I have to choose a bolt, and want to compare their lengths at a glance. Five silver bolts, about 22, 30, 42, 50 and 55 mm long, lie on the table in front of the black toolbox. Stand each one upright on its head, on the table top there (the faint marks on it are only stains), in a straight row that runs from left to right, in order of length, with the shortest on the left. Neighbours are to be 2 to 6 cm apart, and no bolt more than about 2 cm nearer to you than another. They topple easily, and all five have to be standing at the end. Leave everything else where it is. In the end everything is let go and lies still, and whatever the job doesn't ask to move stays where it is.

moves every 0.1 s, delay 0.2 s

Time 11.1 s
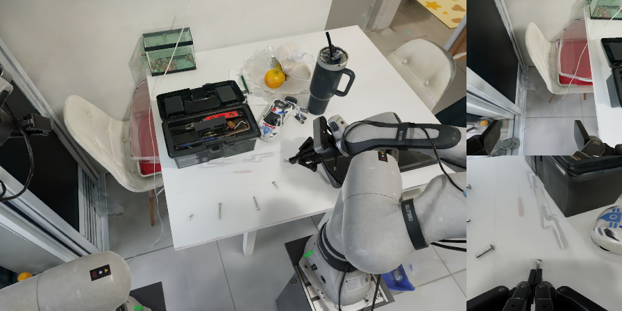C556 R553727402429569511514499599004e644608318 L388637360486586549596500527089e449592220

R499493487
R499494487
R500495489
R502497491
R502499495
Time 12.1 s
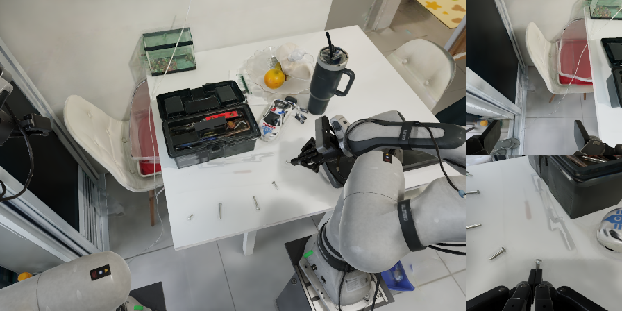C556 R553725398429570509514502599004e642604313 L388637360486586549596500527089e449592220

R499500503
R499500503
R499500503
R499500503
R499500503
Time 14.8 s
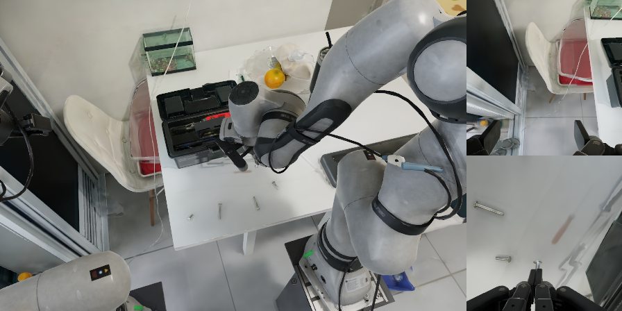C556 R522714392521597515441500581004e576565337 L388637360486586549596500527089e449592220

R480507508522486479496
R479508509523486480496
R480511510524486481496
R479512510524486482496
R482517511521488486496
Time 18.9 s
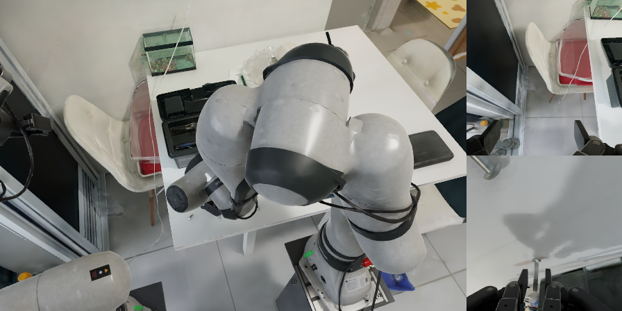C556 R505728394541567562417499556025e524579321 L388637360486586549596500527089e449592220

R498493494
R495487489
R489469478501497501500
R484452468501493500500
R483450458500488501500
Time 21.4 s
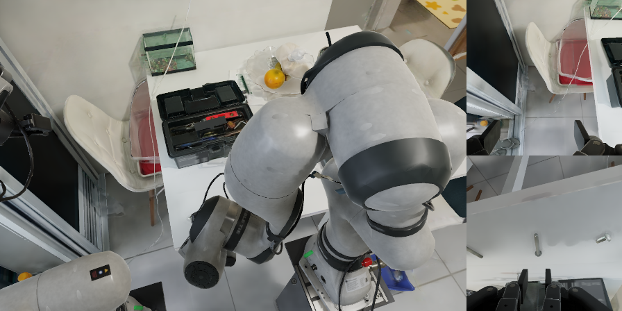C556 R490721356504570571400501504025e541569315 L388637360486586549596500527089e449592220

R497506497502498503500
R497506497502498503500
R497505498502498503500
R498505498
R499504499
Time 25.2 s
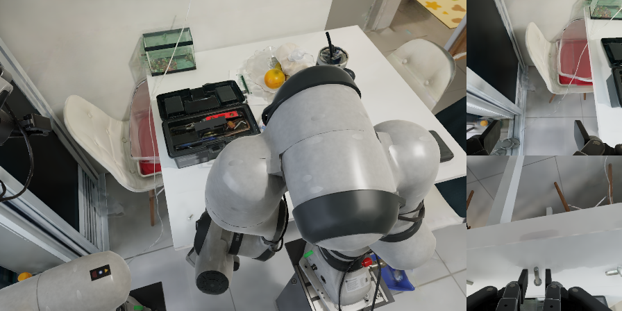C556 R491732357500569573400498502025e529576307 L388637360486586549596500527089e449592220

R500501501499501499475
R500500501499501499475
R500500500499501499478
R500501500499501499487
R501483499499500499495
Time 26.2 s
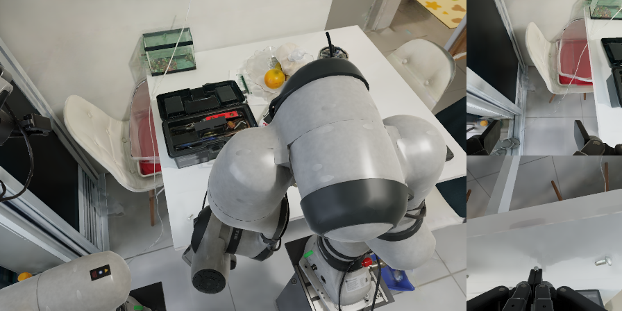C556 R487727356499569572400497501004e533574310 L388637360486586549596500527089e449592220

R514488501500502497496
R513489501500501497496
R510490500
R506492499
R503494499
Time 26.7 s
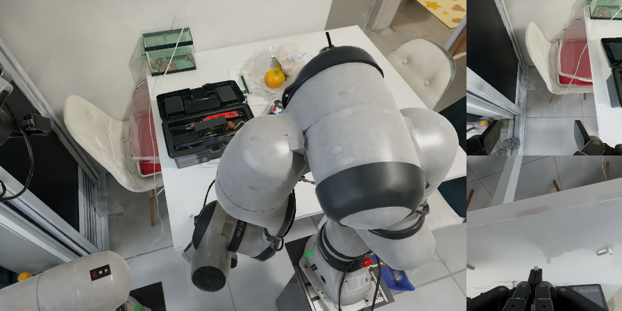C556 R491725357501569572400499503004e537571312 L388637360486586549596500527089e449592220

R500497499
hold
R498501499
R498502499
R498502500
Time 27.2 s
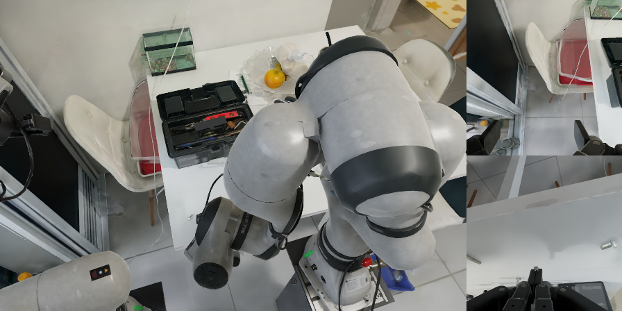C556 R491723357501570571400499503004e540570314 L388637360486586549596500527089e449592220

R499502501
R499503502
R499503502
R499503501
R498503501
R498502500
R497502500
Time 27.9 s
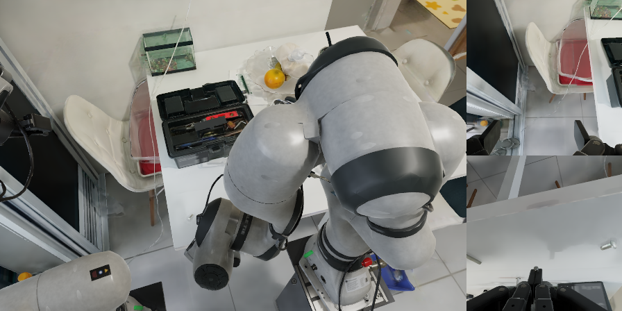C556 R492724357501570572400499502004e540570313 L388637360486586549596500527089e449592220

R497501500
R499496501494506501496
R502491502488512501496
R505488505483517502496
R507484507478518503496
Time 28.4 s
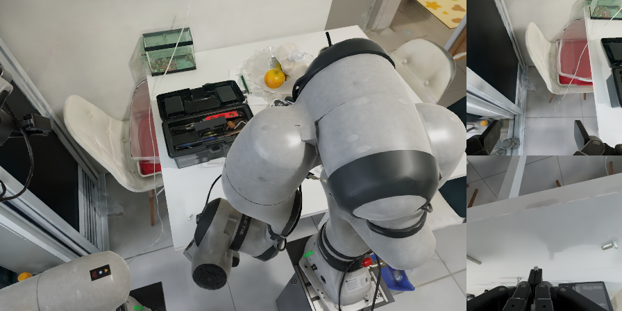C556 R492724357506572570400499510004e541569316 L388637360486586549596500527089e449592220

R511482510476518505496
R514482511475518506496
R518483510475518507496
R521485508475518508496
R522487507476517510496
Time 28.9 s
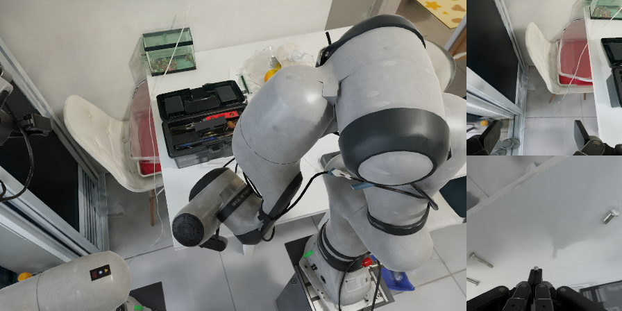C556 R494720363517584551406499533004e549567323 L388637360486586549596500527089e449592220

R522489507477517511496
R522490507477517513496
R521490507478517514496
R519490507478517516496
R518490507479517517496
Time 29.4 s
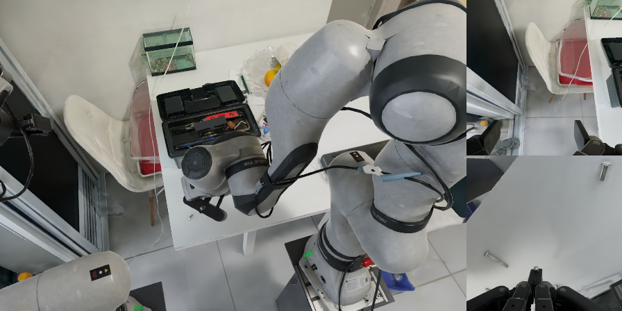C556 R502717370517595525417500556004e564565333 L388637360486586549596500527089e449592220

R517490507480517518496
R517491507481517519496
R516491507482517520496
R514491508483517521496
R513492508485517522496
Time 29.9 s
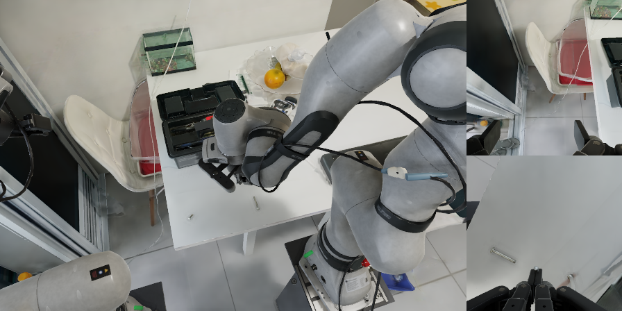C556 R511716378503600501436502576004e581566340 L388637360486586549596500527089e449592220

R511492509486518523496
R511492509487518524496
R510492510488518525496
R509493511489517526496
R507493511491518527496
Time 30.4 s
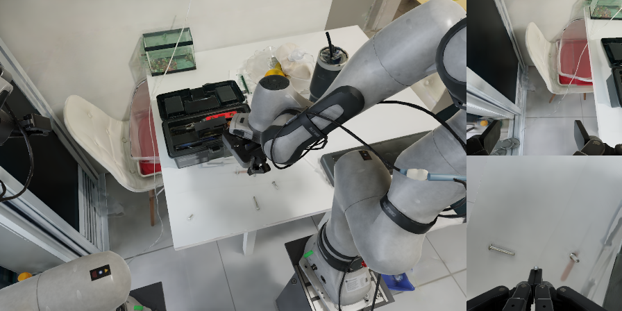C556 R518716385484598489455503589004e597571342 L388637360486586549596500527089e449592220

R506493512492518527496
R505493513494518527496
R504494514495518528496
R503494515497518528496
R502496516498519529496
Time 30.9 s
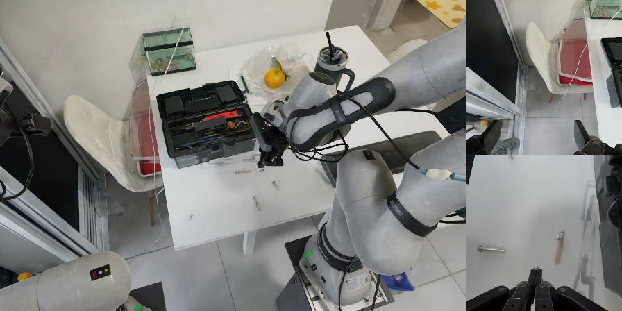C556 R527718393456589487480504598004e617581341 L388637360486586549596500527089e449592220

R501497517500519529496
R499501515501516525496
R496503513502512521496
R493503511503508517496e539548494
R493503512504506513496e531542497
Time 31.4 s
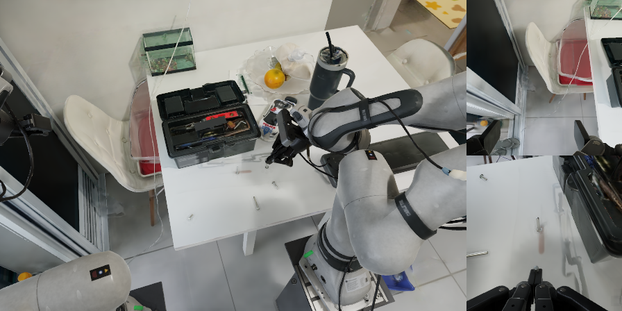C556 R532722397436577496499504600004e632593339 L388637360486586549596500527089e449592220

R493502513505504510496
R492502511505502508496
R491502509505500506496
R491502508505499505496
R491502508505499504496
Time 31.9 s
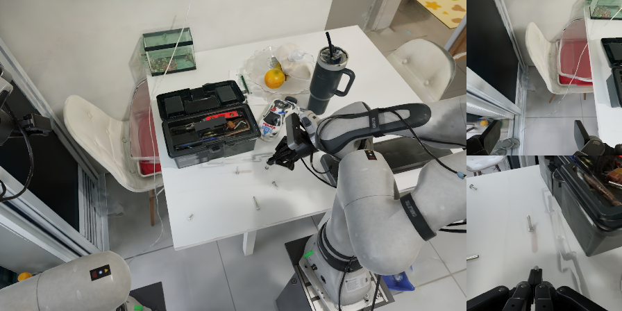C556 R532725398429571500505505600004e639602338 L388637360486586549596500527089e449592220

R492502508505499504496
R492501507505499503496
R493500507505499503496
R494500506505499503496
R496500505505499503496
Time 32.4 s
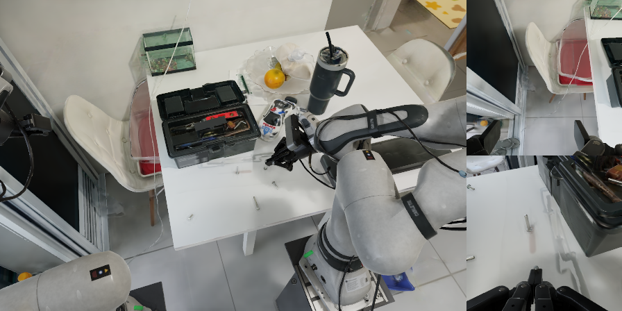C556 R531726399429570500506505600004e640604340 L388637360486586549596500527089e449592220

R496500505505498503496
R496500505505498502496
R497500505504498502496
R497500504504499502496
R498500504503499502496
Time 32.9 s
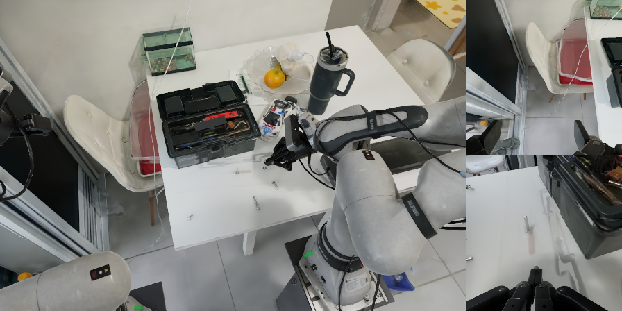C556 R531726399428570501505503600004e640605341 L388637360486586549596500527089e449592220

R498500503
R499500503
R499500502
hold
hold
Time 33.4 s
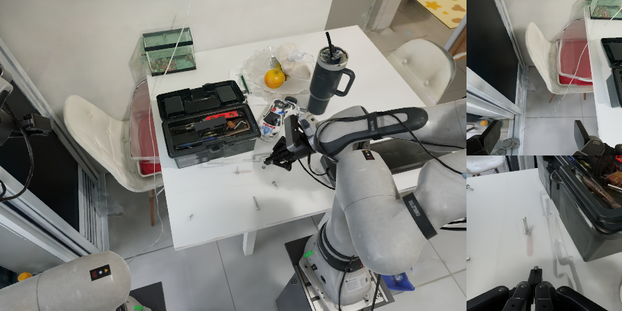C556 R530726400427568502504502600004e641607341 L388637360486586549596500527089e449592220

hold
hold
hold
R500500500500500499521
R500500500500500499521
R500500500500500499519
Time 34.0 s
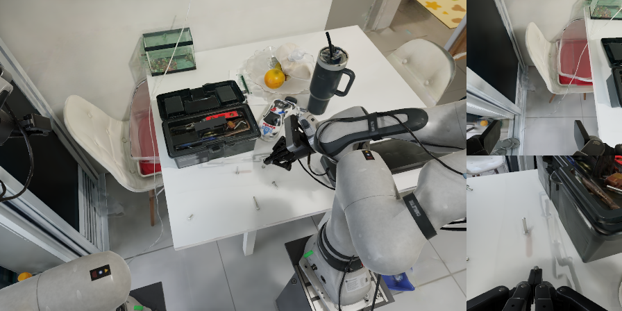C556 R530726400427568502504501600005e641607341 L388637360486586549596500527089e449592220

R500499500500500500511
hold
R500498499
R500498499
R500498499
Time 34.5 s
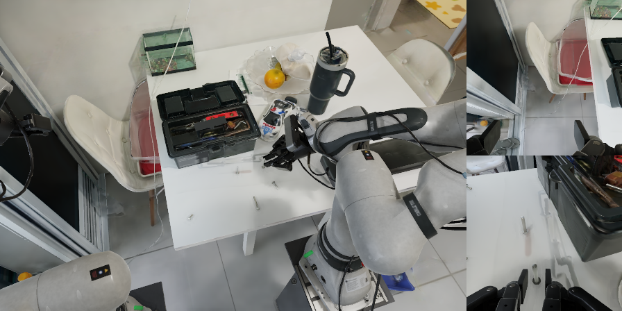C556 R530727401427568502504501600025e641607340 L388637360486586549596500527089e449592220

R500498499
R500498499
R500498499
R500498499
R506492499
R511486498
R509464500499498500500
R506445500499495499500
R490437493498488499500
R475437486498482499500
R462451479497480499500
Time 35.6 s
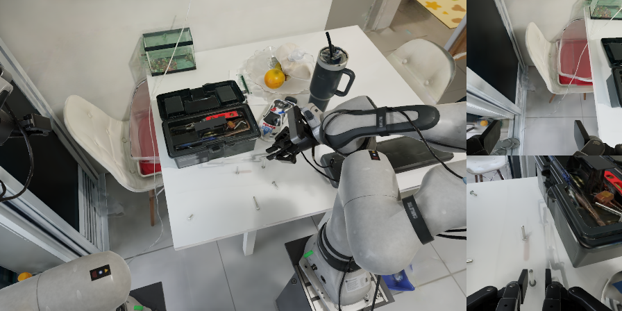C556 R532714403428569500498498600025e642604332 L388637360486586549596500527089e449592220

R454463477496480501500
R455472478496481501500e503514533
R454480478496481501500e502516543
R453484478496482502500
R452487478496482501500
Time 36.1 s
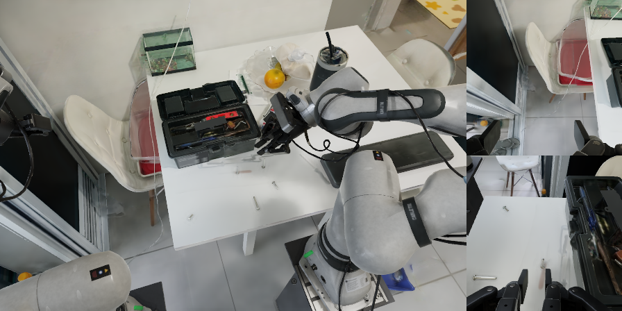C556 R517701393433571481471498596025e639602334 L388637360486586549596500527089e449592220

R453492477496482500500
R454496476497481500500
R454498475497481499500
R466500482497486499500
R467504481496487499500
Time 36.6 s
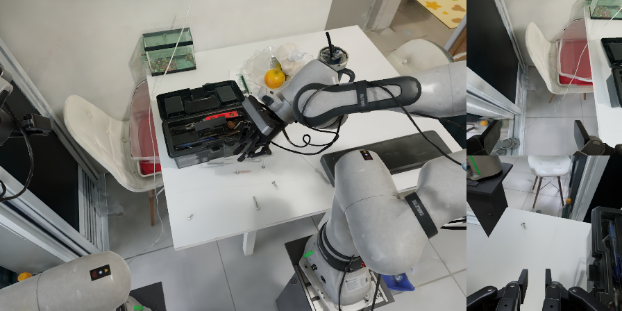C556 R501699384439572466449498586025e635603351 L388637360486586549596500527089e449592220

R467508480496487499500
R464512476496485499500
R469510481497487499500
R468514481498486499500
R468517481498485499500
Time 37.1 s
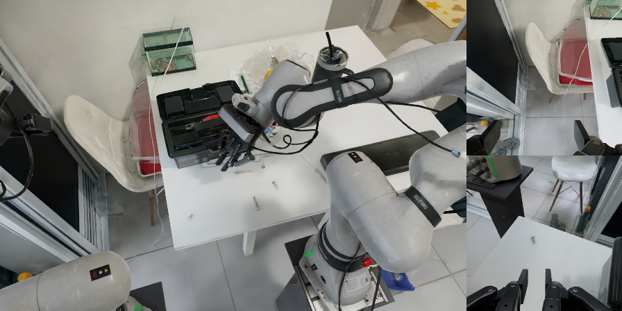C556 R489701376446572456436500577025e625604367 L388637360486586549596500527089e449592220

R466521478499484499500
R472518482499487500500
R472522481499486500500e464520538
R473527481499486501500
R473530480498486501500
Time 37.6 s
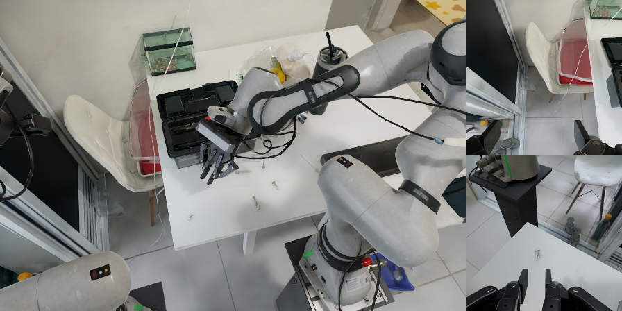C556 R480707369455573449425501567025e613606379 L388637360486586549596500527089e449592220

R476526482497488501500
R479526484498491501500
R485524488498493501500
R489524490498495502500
R490521492498497502500
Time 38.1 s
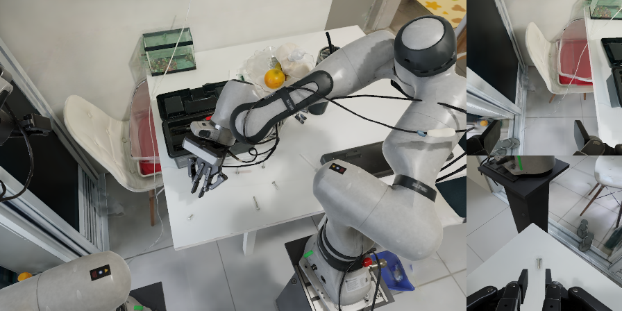C556 R474717363464574443417502555025e602611388 L388637360486586549596500527089e449592220

R490518494498498502500
R490515494498498502500
R489514495499498502500
R489513495499498502500
R490513495499498502500
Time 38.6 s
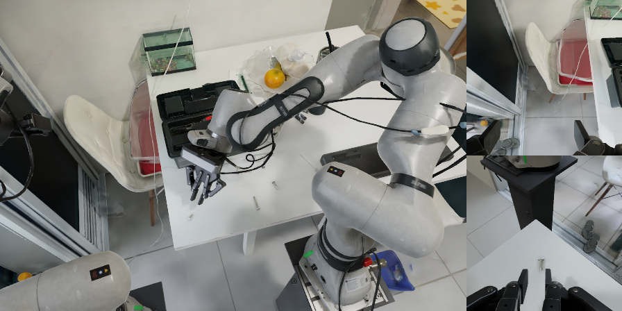C556 R473722360465573442415502553025e598614391 L388637360486586549596500527089e449592220

R490513495499498502500
R491511496
R491508497
R492506498
R492504499
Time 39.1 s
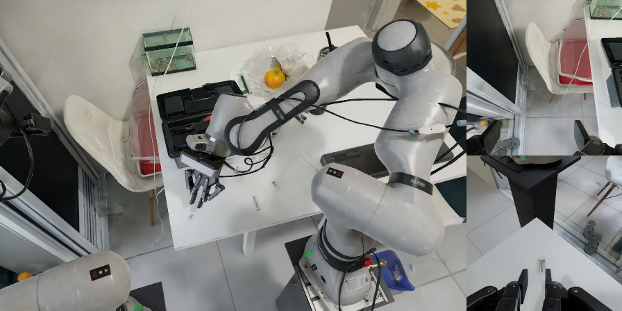C556 R472725359466573441415502552025e596615392 L388637360486586549596500527089e449592220

R492504500
R493504499
R494503499
R497501499
hold
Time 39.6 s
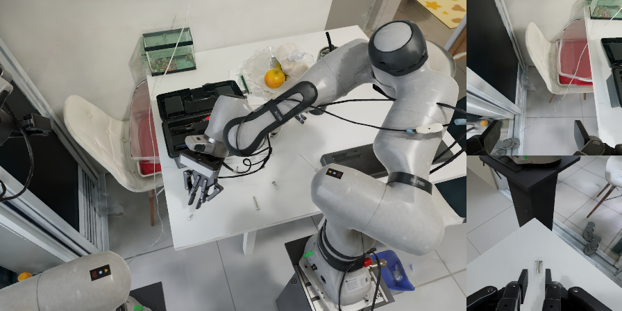C556 R471726359465572441414501552025e595617393 L388637360486586549596500527089e449592220

hold
R502499501
R502499501
R502499501
R502499501
R502499501
R502499501
R502499501
R502499501
R500502494
R497504487
R497504487
R496509485
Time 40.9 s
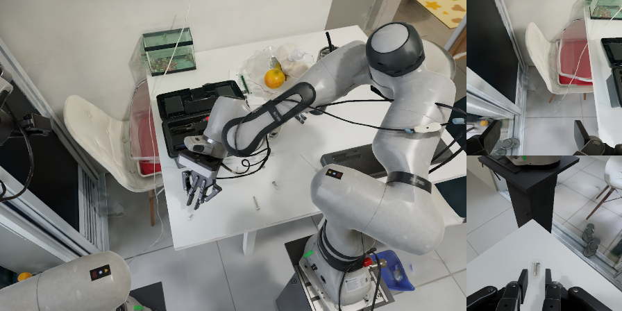C556 R470726359464572440414500552025e594618394 L388637360486586549596500527089e449592220

R496513486
R496515486
R497515489
R497514491
R498511494
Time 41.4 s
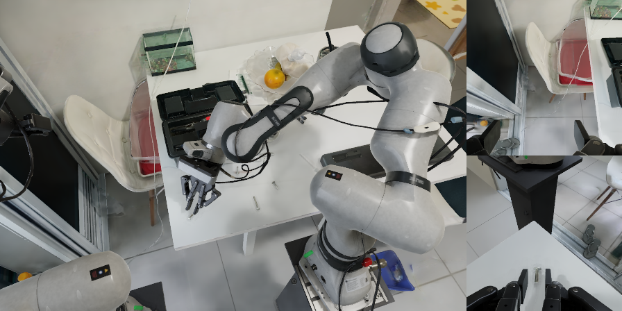C556 R469729355465572440414500551025e592619395 L388637360486586549596500527089e449592220

R497510495
R497509496
R496508496
R496508496
R495507496
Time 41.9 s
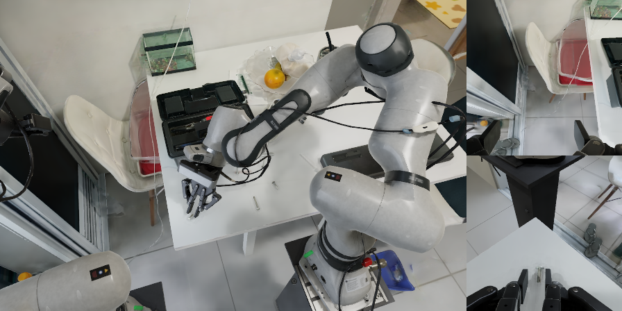C556 R470732355465572441414500551025e591619396 L388637360486586549596500527089e449592220

R495507496
R495506497
R494506497
R494505497
R494505497
